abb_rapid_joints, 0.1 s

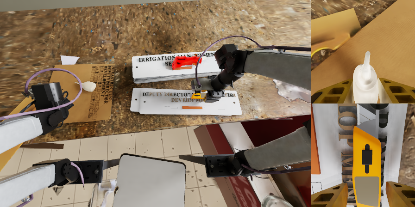R joints 6 103 63 -49 -12 -84, 301 -247 33, -1 20 -98, 100 0 -1, 40. L joints 3 78 22 4 -38 -29, 273 426 51, 45 64 -63, 75 -65 -13, 26. Camera 60 -2 557, 37 -2 -93, -4 -100 1
T_ROB_R: MoveAbsJ [5.6,102.8,62.6,-49.3,-11.7,-84.4], vmax, fine, tool0;
T_ROB_R: g_MoveTo 40.0;
T_ROB_L: MoveAbsJ [3.2,78.4,22.4,3.8,-37.8,-29.1], vmax, fine, tool0;
T_ROB_L: g_MoveTo 25.8;

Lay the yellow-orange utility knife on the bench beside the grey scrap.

T_ROB_R: g_MoveTo 39.6;
T_ROB_L: g_MoveTo 19.8;
